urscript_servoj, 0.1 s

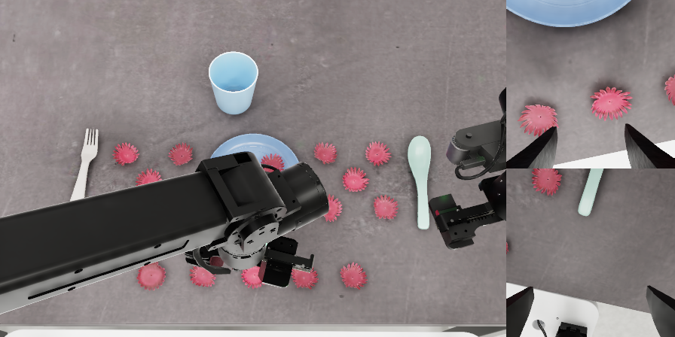R joints 3 72 63 -81 0 -12, 193 -290 135, -1 0 -100, 26 -97 0, 87. L joints -63 106 79 -63 0 -48, 160 6 61, 0 0 -100, -24 -97 0, 51. Camera -5 6 730, 42 -2 -91, 0 -100 2
servoj([0.0573, 1.2652, 1.1082, -1.4075, -0.0027, -0.2112]) # right
rq_move(3) # right
servoj([-1.0939, 1.8483, 1.3804, -1.1067, -0.0067, -0.8320]) # left
rq_move(107) # left

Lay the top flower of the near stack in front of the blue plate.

rq_move(0) # right
servoj([-1.0293, 1.7260, 1.3196, -1.1798, -0.0081, -0.7536]) # left
